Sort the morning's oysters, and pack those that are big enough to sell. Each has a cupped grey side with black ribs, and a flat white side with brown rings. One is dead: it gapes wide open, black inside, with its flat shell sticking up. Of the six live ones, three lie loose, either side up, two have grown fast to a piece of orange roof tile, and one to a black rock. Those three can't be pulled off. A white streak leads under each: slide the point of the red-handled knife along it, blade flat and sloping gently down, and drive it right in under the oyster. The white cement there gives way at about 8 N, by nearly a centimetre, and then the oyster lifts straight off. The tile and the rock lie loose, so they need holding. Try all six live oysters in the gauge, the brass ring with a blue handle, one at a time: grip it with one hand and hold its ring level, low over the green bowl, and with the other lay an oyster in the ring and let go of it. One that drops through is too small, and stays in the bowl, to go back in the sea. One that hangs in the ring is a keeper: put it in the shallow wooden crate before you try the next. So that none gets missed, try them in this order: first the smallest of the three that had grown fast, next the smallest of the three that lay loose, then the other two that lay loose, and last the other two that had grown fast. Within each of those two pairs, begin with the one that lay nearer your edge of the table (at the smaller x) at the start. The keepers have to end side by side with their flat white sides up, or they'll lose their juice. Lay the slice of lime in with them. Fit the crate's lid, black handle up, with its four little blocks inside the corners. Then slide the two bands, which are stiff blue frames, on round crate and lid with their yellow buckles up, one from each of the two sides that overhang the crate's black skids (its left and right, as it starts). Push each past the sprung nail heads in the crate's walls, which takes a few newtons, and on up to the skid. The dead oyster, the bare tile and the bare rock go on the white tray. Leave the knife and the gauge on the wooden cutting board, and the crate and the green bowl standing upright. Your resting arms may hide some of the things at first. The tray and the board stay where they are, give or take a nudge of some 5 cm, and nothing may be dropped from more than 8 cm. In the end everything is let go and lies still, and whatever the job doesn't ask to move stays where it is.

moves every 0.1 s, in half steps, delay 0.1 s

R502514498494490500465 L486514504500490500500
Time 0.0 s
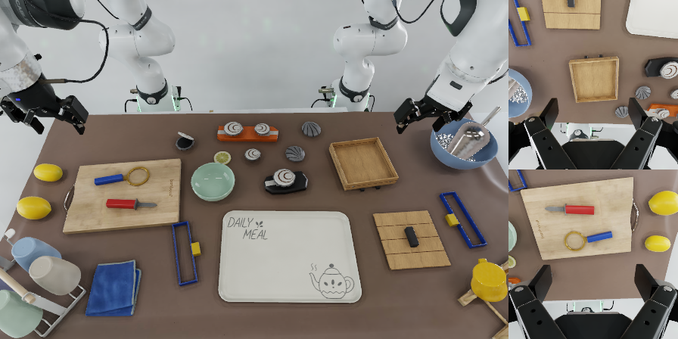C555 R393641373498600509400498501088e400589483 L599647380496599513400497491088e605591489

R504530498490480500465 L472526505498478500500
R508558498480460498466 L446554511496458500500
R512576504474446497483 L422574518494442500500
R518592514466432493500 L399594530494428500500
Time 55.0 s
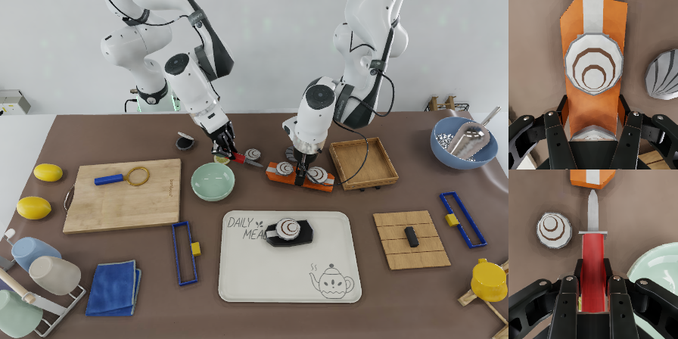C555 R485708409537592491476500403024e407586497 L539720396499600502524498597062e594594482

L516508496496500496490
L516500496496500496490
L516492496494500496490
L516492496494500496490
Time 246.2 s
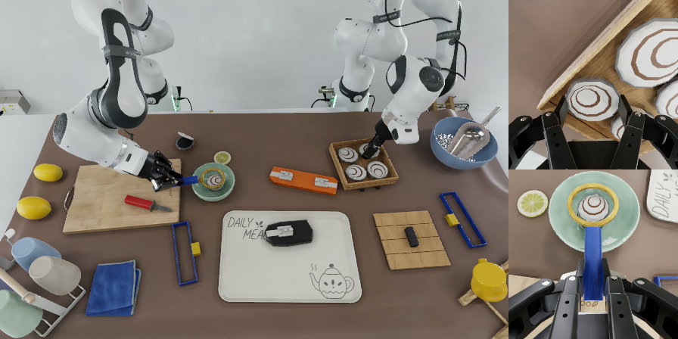C555 R447703382560579514523499403020e406591477 L599718422485598512441501419066e622589514

L496496494
L498496496
L498496500
hold
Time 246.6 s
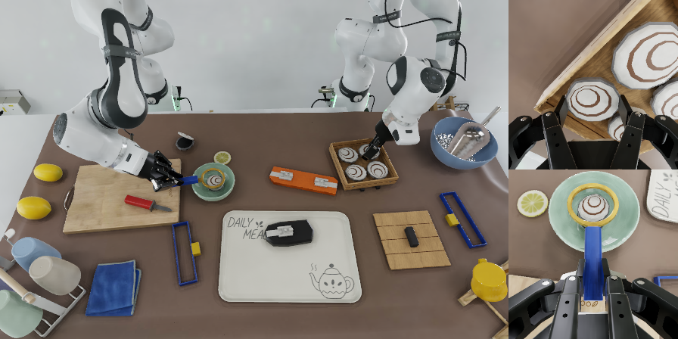C555 R447703382560579514523499403020e406591477 L599718421484598512441500419066e621589513

L498498504
L498498504
L498498504
L498498504
L500498504
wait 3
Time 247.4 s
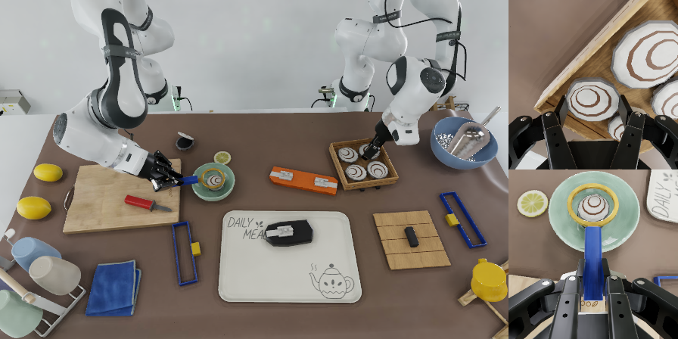C555 R447703382560579514523499403020e406591477 L599718421484598512441500419066e621589513

hold
hold
L500498500498500502514
L500498500498500502508
L500498500498500502508
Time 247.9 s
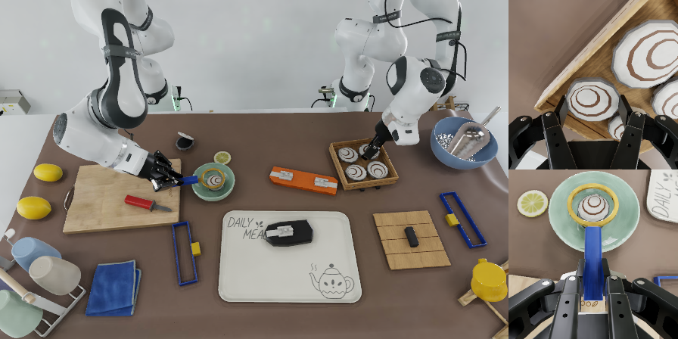C555 R447703382560579514523499403020e406591477 L599718421484598512441501419068e621589513

hold
hold
hold
hold
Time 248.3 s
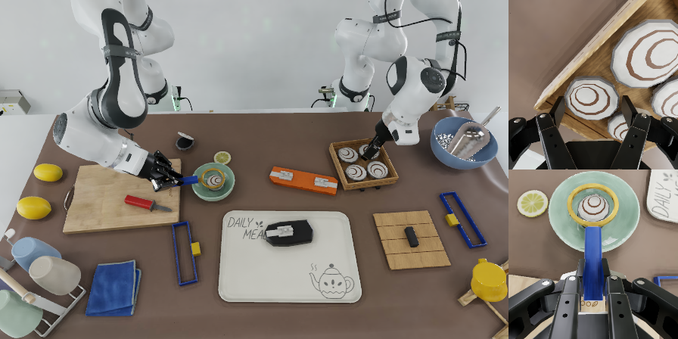C555 R447703382560579514523499403020e406591477 L599718421484598512441500419074e621589513

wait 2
L502502502
L502504504
L502504504
R500482500 L500482504
R500464500 L500462502
R484454504 L482446502500502498500
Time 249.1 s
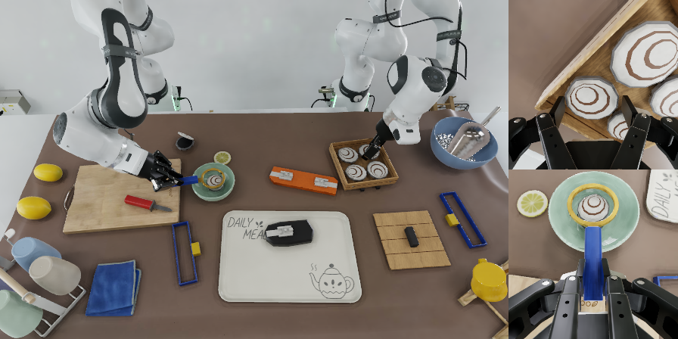C555 R447703382560579513523499403020e406591478 L599717421483598511441499419074e622589514

R470450509502504498490 L468438499
R448460517502506498490 L444444495498506492500
R429474524504510496490 L426458490498506490500
R419488532504510496490 L412470490498508488500
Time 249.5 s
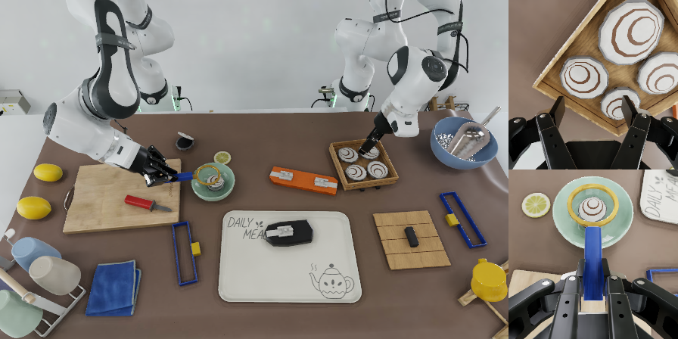C555 R441696381561579510520498402020e403589482 L592709420482598510438496422074e624590518

R441494529504508496490 L430484492502504488500
R441500529504506496490 L426490490502504490500
R439504529502504494490 L420494486502502490500
R427508530502504494490 L408498484502504490500
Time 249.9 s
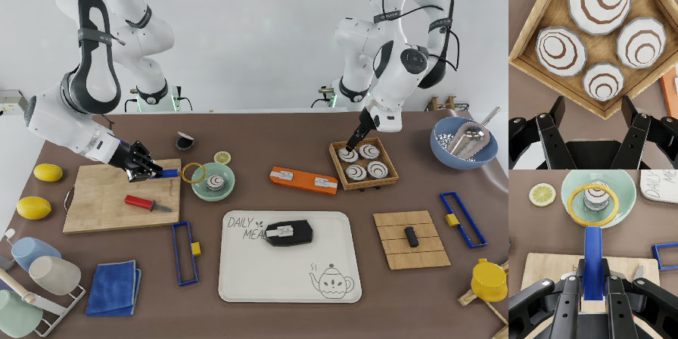C555 R432696384562578508514499401020e400588485 L583707421485598509435497424074e623590518

R437504529 L420502482502502490500
R435508529500502496490 L414506478500502490500
R435510529500504496490 L411510476500502490500
R431514528500504494490 L399510474498502490500
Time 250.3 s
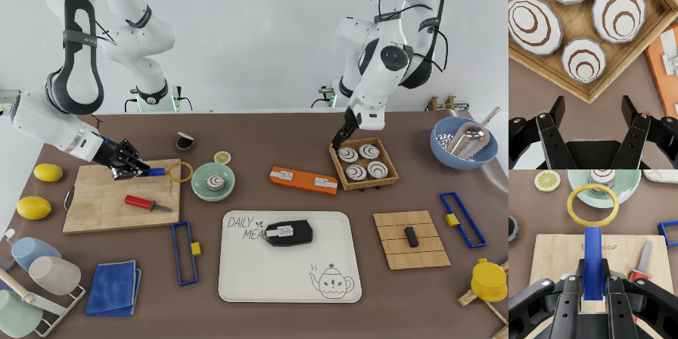C555 R420699387563577506509500400020e398588486 L570705420487599508432497427074e620589515

R443512525500504494490 L413510476500502490500
R447516523 L409512474500502490500
R454522521500502496490 L405512474498502490500
R454530519 L397512474498502490500
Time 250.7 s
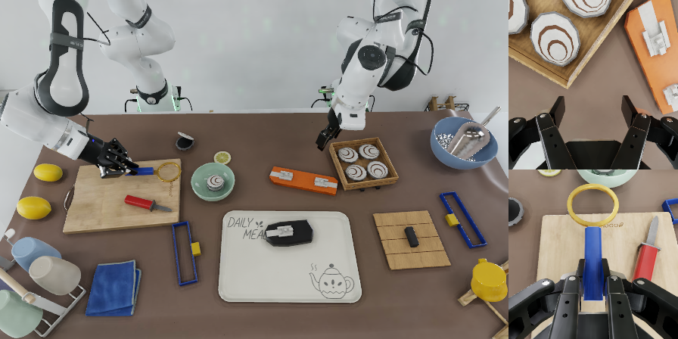C555 R412702390564576504506500400020e396588487 L560705419489599507430497429074e616588511

R462526515 L408512478498502492500
R470532509 L404514478498502492500
R478538504 L401514476498502492500
R482544500 L392514478498502492500
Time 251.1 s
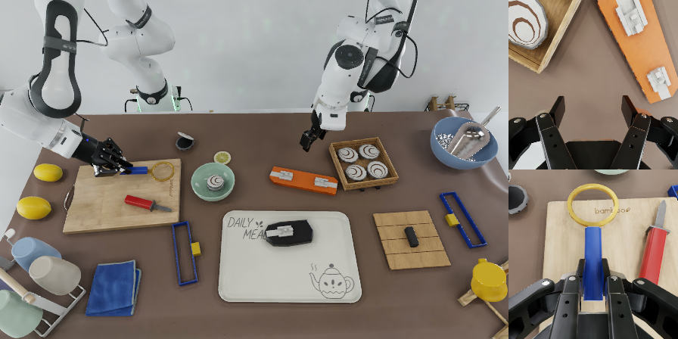C555 R407705393565576503505500400020e395588487 L548705418491599506428497431074e610588506

R486540496 L406514480498502492500
R490534492 L402516480498502492500
R492528488 L396518480498502492500
R496524484 L388516480498502492500
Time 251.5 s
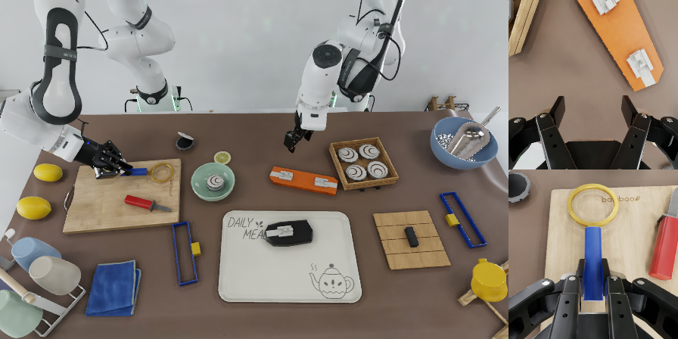C555 R405710395564576505507501400020e396589484 L537704416493600505425498434074e604588502

R496518482496502496490 L402518482498502492500
R498518482496502496490 L398518484498502492500
R498518482496502496490 L396520484500502492500
R498518484496502496490 L388518484498502492500
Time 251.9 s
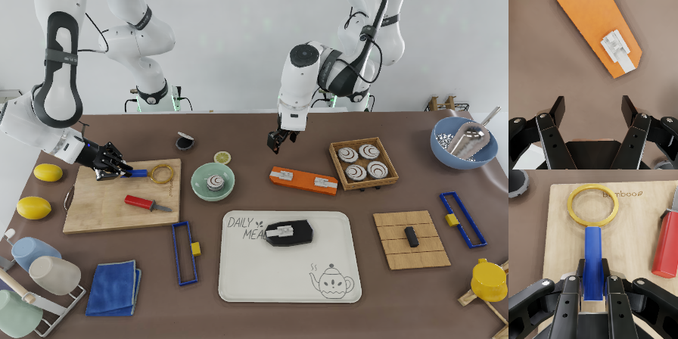C555 R404712395564577505507501400020e396589483 L524704415494600503423497436074e597589498

R500516484496502496490 L404518488500502492500
R500516484496502496490 L402520490500502490500
R500516484496502496490 L408520490500502490500
R500516486496502496490 L412518490500502490500
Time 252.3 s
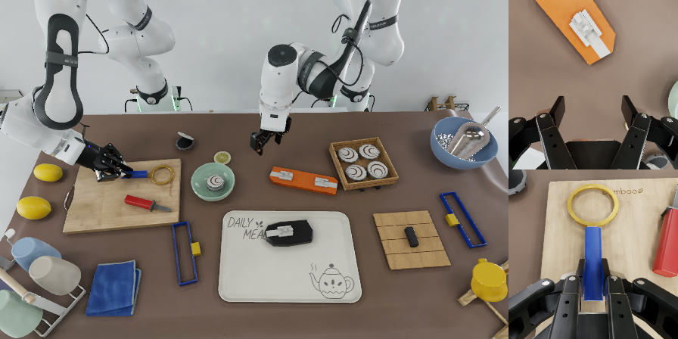C555 R404713395564577505507501400020e396589482 L511704413495600501421496438074e589591493

R500514486498502496490 L424518492500500490500
R500512486498502496490 L434520495500500490500
R500510484496502496490 L444520495500500490500
R500510484496502496490 L450520497500500490500
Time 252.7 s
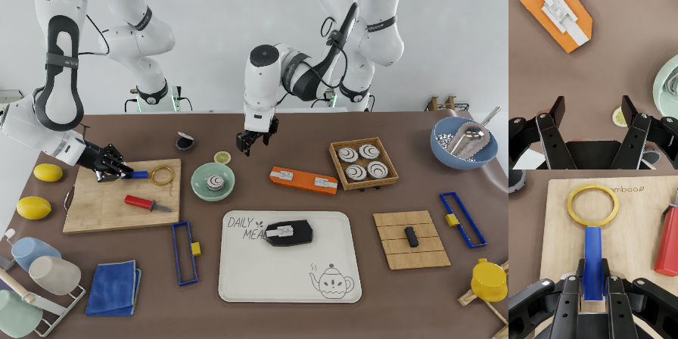C555 R404714395564577505507501400020e396589481 L502704412495600500420496440074e584594490

R500508484496502496490 L456518497500500490500
R500508488 L460520499500498490500
R498506490 L464520499500498490500
R498502492 L464520499500498490500
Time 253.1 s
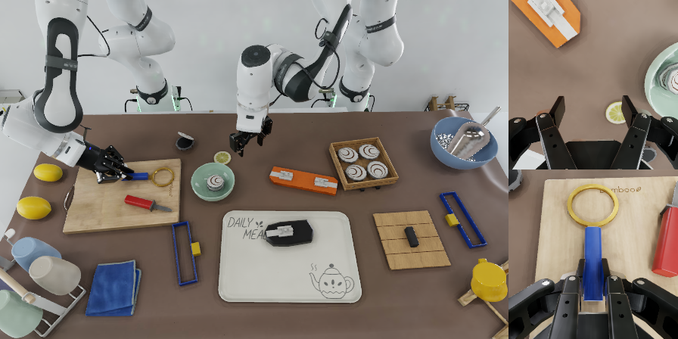C555 R405715394565576503506500400020e397590480 L499704411496600500420497441074e581595489

R496500492 L464520499498500490500
R498500494 L468520501498498490500e470518477
R498500496 L474522501498498490500e474516477
L482522500500498490500
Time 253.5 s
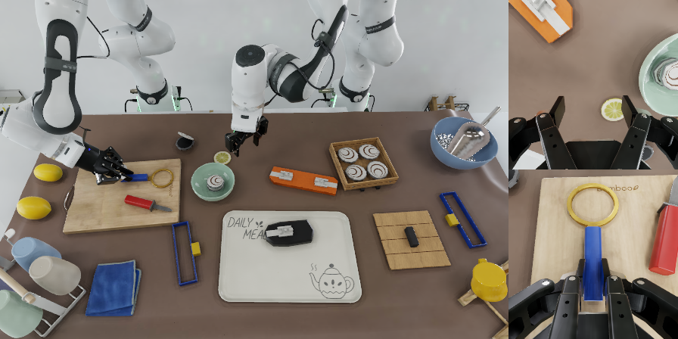C555 R404715393565576503506499400020e397590479 L495704411496600500419496441074e580595488

L490520494500498490500
L494520492498498490500
L492520494498498490500
L490520496498498492500
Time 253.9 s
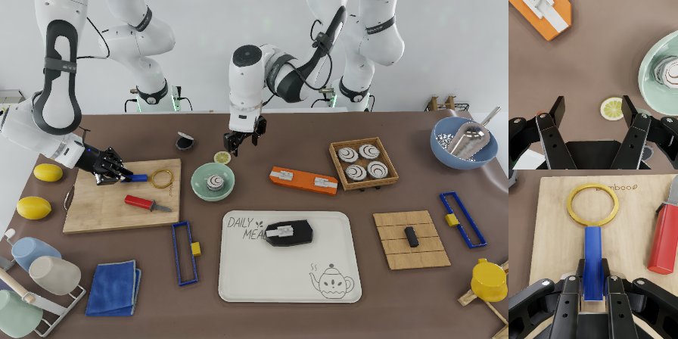C555 R404715392565576503506499400020e397590479 L495704411497600500419498441074e579596487

L490514498
L496508496
hold
L504496498
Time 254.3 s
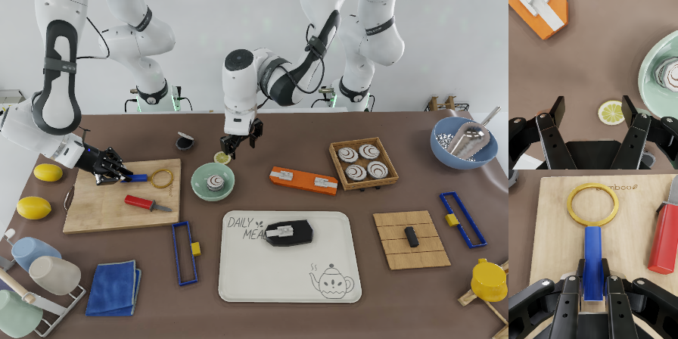C555 R404715393565576503506499400020e397590479 L493707411500600500420500440074e577598485

L504494502
L504494504
L504496504
L504496504
L504496504
L504496504
L504496504
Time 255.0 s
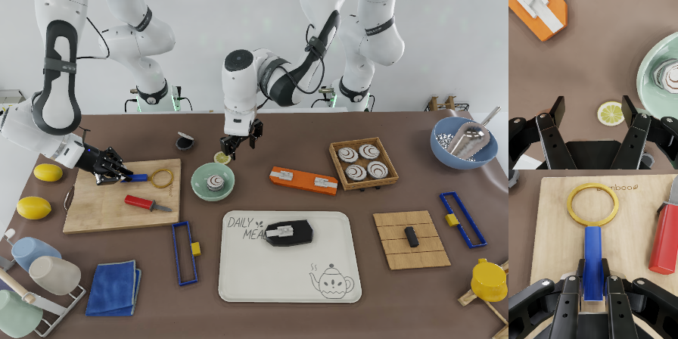C555 R404715393565576503506499400020e397590479 L493707410500600500420500440074e577598485

L504498504
L504500504
L504502504
L504504504
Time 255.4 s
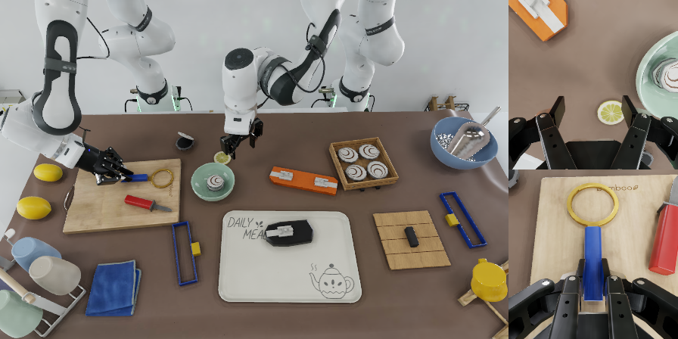C555 R404715393565576503506499400020e397590479 L493706411500600500420500440074e577597485

L502504504
hold
hold
hold
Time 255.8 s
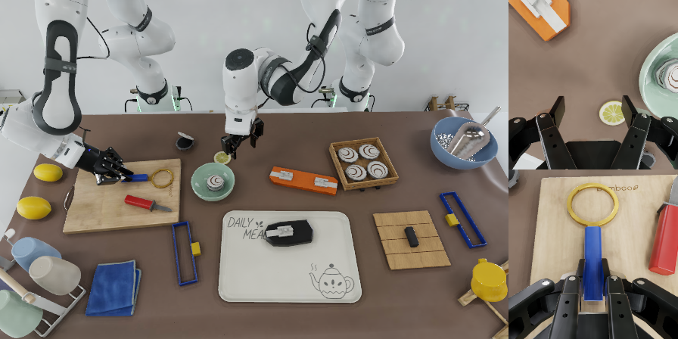C555 R404715393565576503506499400020e397590479 L494706411500600500420500440074e577597486

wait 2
L478508508
L458516517
L433528525
L415540528
L411546522
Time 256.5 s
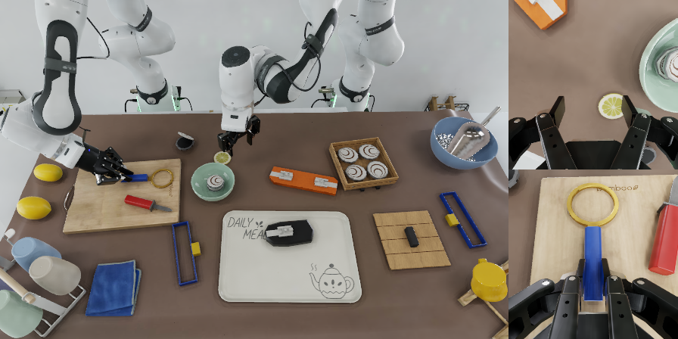C555 R404715393565576503506499400020e397590479 L490707415500600500419500441074e576598486

L416556512
L426558500
L438556495
L452544489
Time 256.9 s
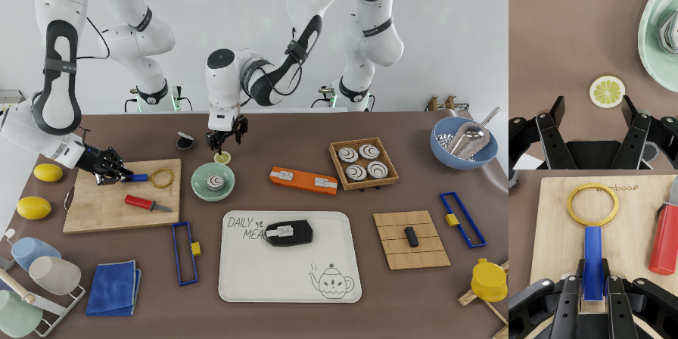C555 R404715393565576503506499400020e397590479 L480714420500600500419500441074e571601485

L464540485
L472534483
L476532483
L478532486
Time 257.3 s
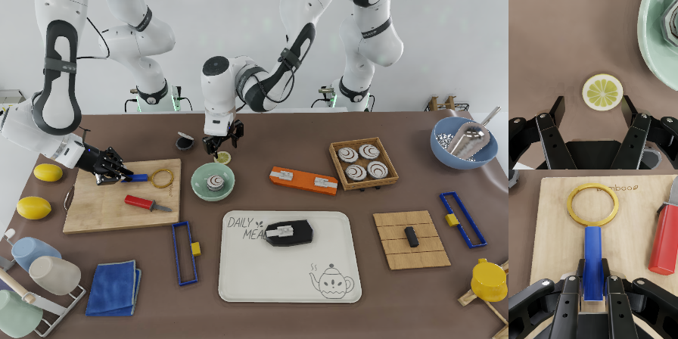C555 R404715393565576503506499400020e397590479 L478719421500600500419500441074e567603483

L478532486
L478528486
L480528488
L480528488
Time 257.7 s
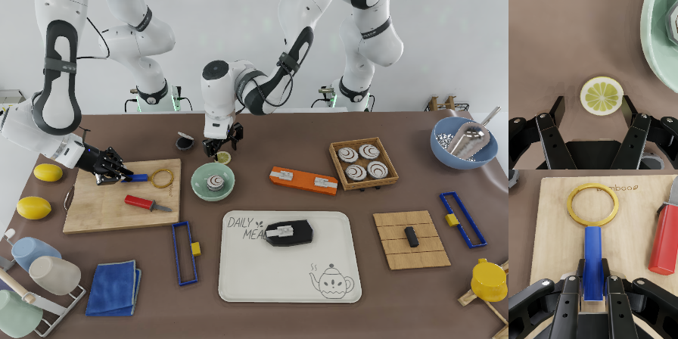C555 R404715393565576503506499400020e397590479 L477721420500600500419500441074e566604482

L480526488
L482522488
L482516488
L482514488
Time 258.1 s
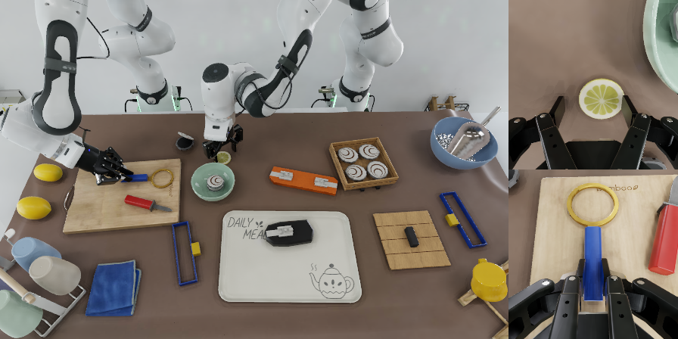C555 R404715393565576503506499400020e397590479 L477723420500600500419500441074e565605482

L482512488
L482512488
L484510490
L486508492
L490506494
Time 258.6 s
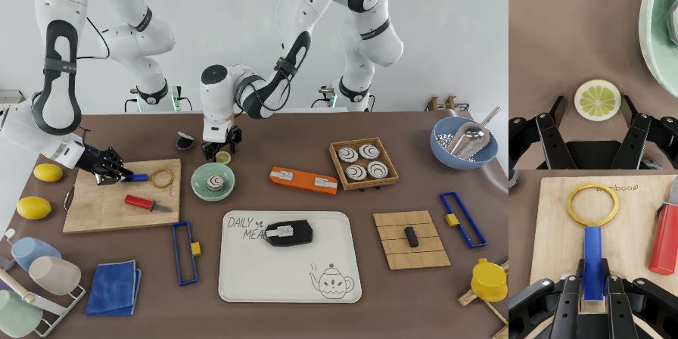C555 R404715393565576503506499400020e397590479 L475725419500600500420500440074e564606481

L496502496
hold
L504498500
L506498502
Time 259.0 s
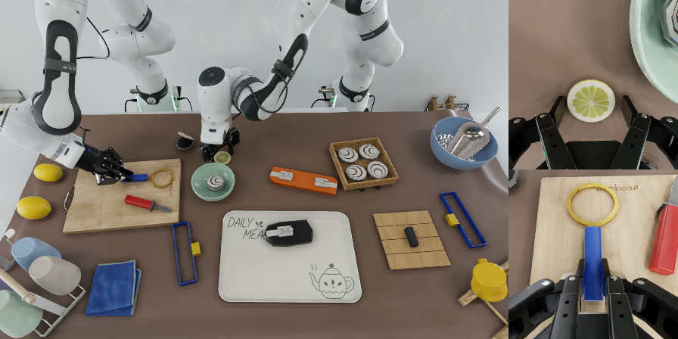C555 R404715393565576503506499400020e397590479 L474725419500600499420499440074e563607480

L506498502
L506498502
L506498502
L506498502
L506498502
L506498502
L506498502
L504498504
L504498504
L504498504
L504498504
L504498504
L504498502
L504498502
L504498502
L502498500
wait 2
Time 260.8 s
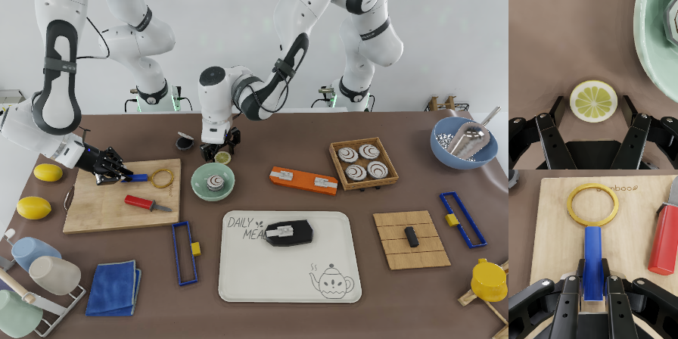C555 R404715393565576503506499400020e397590479 L475725419500600500420500440074e563607481

hold
hold
R500500502500500500518 L498500500502500500460
R500500502500500500518 L498500500502500500460
R500500502500500500518 L498500500502500500460
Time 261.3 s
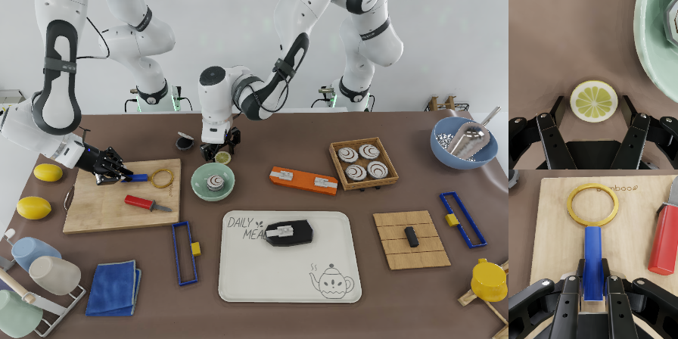C555 R404715393565576503506499400024e397590479 L475725419500600500420500440065e564607481

R500500502500500500510 L496500500500500502460
L496504498500500502460
L496502498500500502460
L496502498
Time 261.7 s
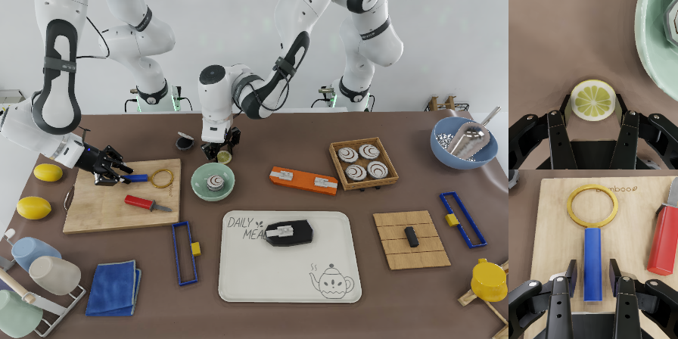C555 R404715393565576503506499400038e397590479 L476724419500600500420500440057e564606481

L496502498
L496502498
L496502498
L496502498
R500480498 L498484498
R500460498 L498466498500502502490
R510446508500494502540 L526452497500504502490
R520436518500486504540 L554442495500508500490
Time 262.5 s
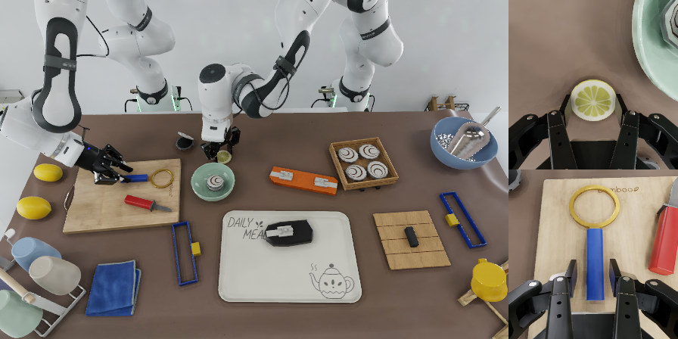C555 R404712394565576504507500400039e396589482 L475721419499600499420499440057e566605482

R531448527498480506540 L584450496502512500490
R539462531498478506532 L602460498502516500490
R543476535498476506518 L612468500504518500490
R533488529500482504505 L584480504502514500490
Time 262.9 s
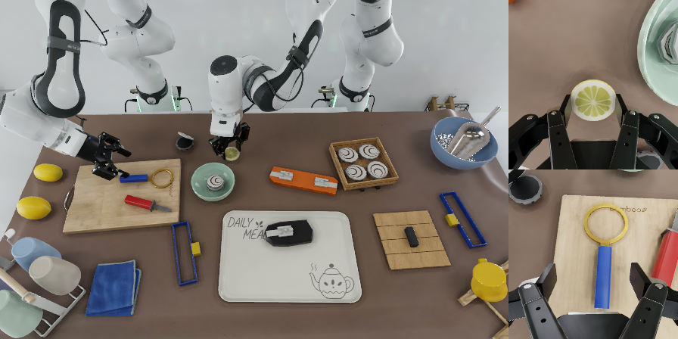C555 R408705398561578510517500401085e395588488 L487715417500600499417500445057e572600485

R533492529498480506500 L580484504502514502490
R533494533498476508500 L580488504502514502490
R539494537498472510500 L588490500500514502490
R535492529498478506500 L570492498500512504490
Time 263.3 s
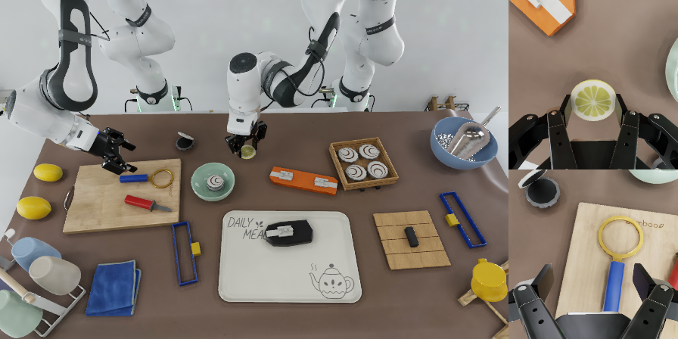C555 R412704403556581517528500404085e395587492 L500713417502600500414501449057e580596488

R539492535496478506500 L574490498500512504490
R539492541496476508500 L578488498500512504490
R545494547496472508500 L588486496500514504490
R539494537496478506500 L570488496500512504490
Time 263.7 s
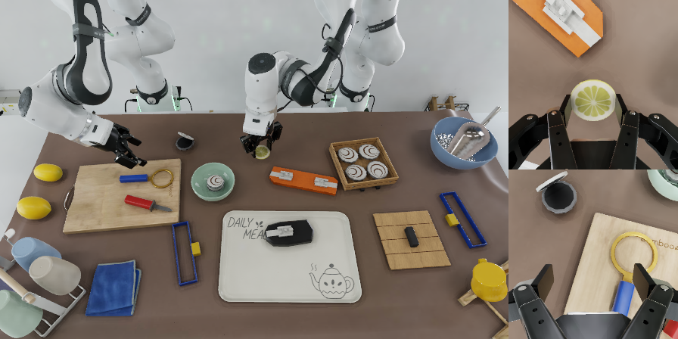C555 R416704407552583522538501408085e395586496 L510713416502600500412502453057e585593491

R543494541494476506500 L574486496498512504490
R545496545494474508500 L576486498498512504490
R551496551492472510500 L586486496498514504490
R543496539492478508500 L570488496498512504490
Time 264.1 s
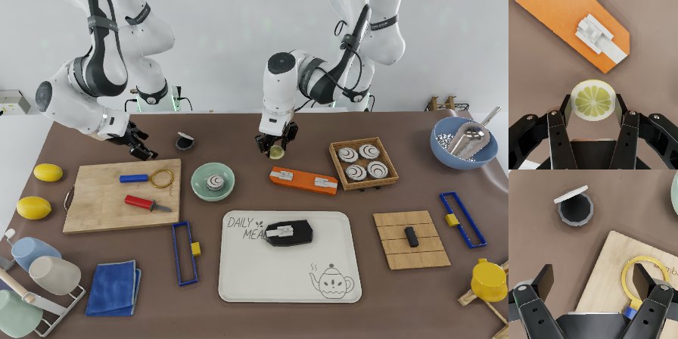C555 R423703415544585528552501415085e394586501 L523712415501600501410502457057e592591494

R545496541492478508500 L576486494498512504490
R545498543492476508500 L580484494498514504490
R551498549490474508500 L588484490498514502490
R541498537492480506500 L572486492496512502490
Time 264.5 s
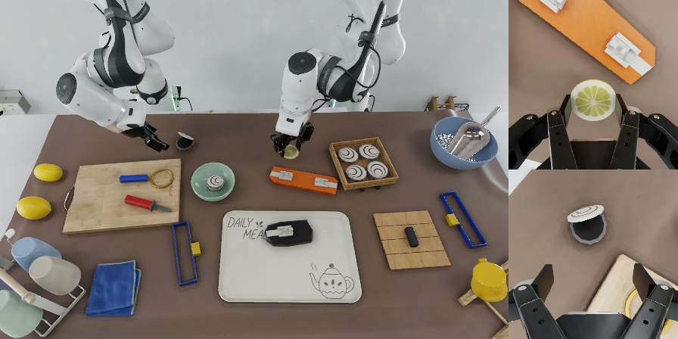C555 R430702422538587531562501422085e393586507 L535711415501600501408501461057e598589498

R539498535490480506500 L574486492496512502490
R537498535490480506500 L578484492496514502490
R539498537490478506500 L590484490496516502490
R533498529492482504500 L574484490496512502490
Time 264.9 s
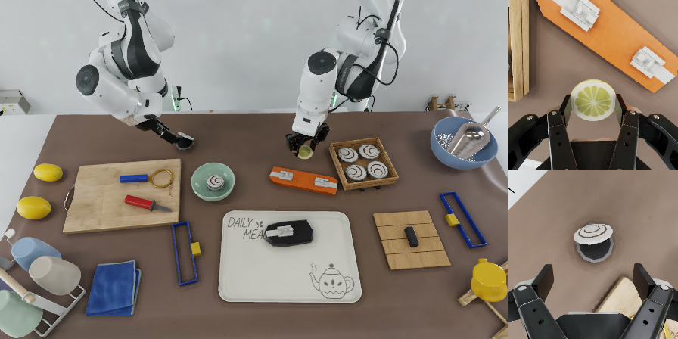C555 R435702428532589532571501429085e392586511 L546710414500600502406501465057e603588502

R529498525492486504500 L578484490496512502490
R526500521494488504500 L580482490494514502490
R526500521494488504500 L590482490496516500490
R522500514494490504500 L574484492496512500490
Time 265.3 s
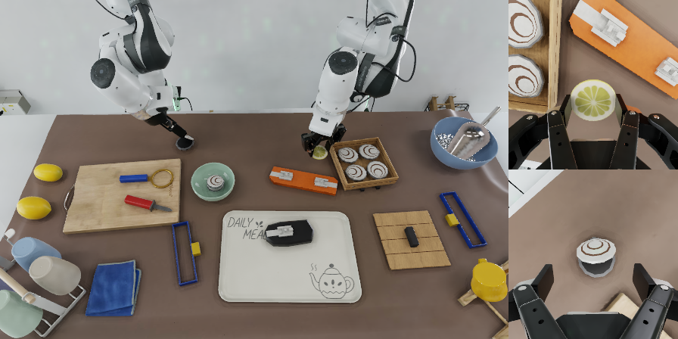C555 R439702432528590533576501435085e391587514 L558709413500600501405500470057e608588505

R518500510494492502500 L578482492496512500490
R516500508494494502500 L582482492496514500490
R514500508494494502500 L594482490496516500490
R512500504496494502500 L578482492498512500490
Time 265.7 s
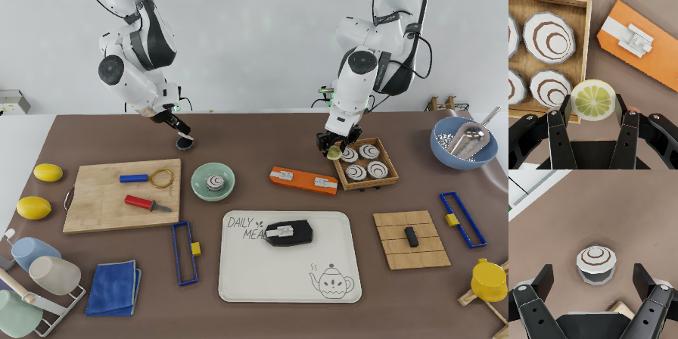C555 R441702434526591533578501437085e391587515 L568708412500600501404500474057e612588508

R510498502 L580484494498514500490e515502534
R508498498 L584486494498516500490e513502532
R508500498 L586490494498518498490
R508500498 L580496496498514498490
